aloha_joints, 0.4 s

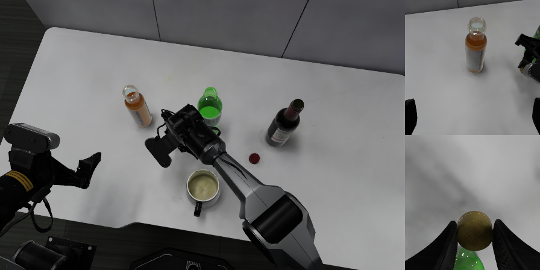R joints 49 137 -116 -2 64 -91, 349 83 71, 14 14 -98, 65 74 20, 30. L joints -14 43 -45 1 50 -3, 225 261 280, 69 -14 -71, -18 -98 2, 99. Camera 99 -23 864, 33 6 -94, 17 -98 0
[-0.241, 0.742, -0.779, 0.017, 0.870, -0.048, 1.00, 0.855, 2.390, -2.029, -0.035, 1.112, -1.583, 0.30]

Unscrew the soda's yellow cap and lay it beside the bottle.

[-0.223, 0.747, -0.770, 0.020, 0.933, -0.032, 1.00, 0.830, 2.512, -2.076, -0.033, 1.036, -1.560, 0.00]
